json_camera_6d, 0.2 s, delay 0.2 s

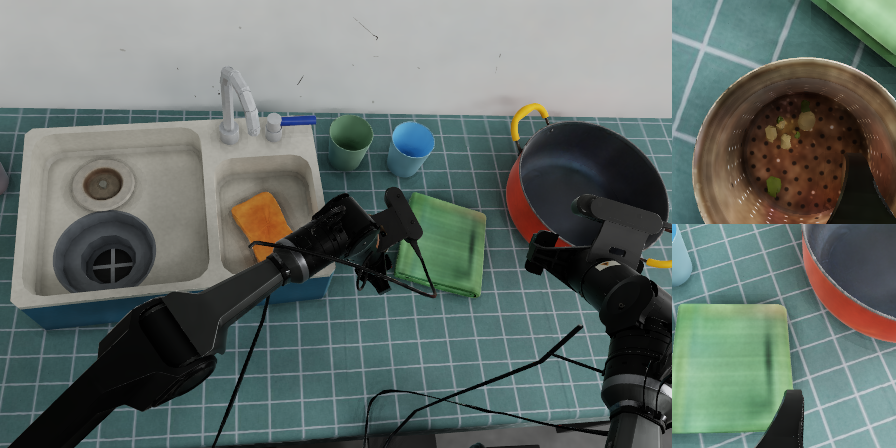R 309 37 734, 7 -23 97, 96 29 0, 84. L 59 57 906, 21 27 94, 41 85 -34, 31. Camera 866, 13 -44 -89
{"right": {"position": [0.309, 0.037, 0.734], "rotation": [0.284, -0.929, -0.238, 0.957, 0.292, 0.003], "gripper": 0.084}, "left": {"position": [0.059, 0.057, 0.906], "rotation": [0.889, -0.453, -0.068, 0.407, 0.849, -0.336], "gripper": 0.031}}

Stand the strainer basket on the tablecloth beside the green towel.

{"right": {"position": [0.309, 0.038, 0.734], "rotation": [0.284, -0.929, -0.239, 0.957, 0.291, 0.003], "gripper": 0.084}, "left": {"position": [0.064, 0.062, 0.900], "rotation": [0.890, -0.451, -0.070, 0.401, 0.846, -0.351], "gripper": 0.034}}
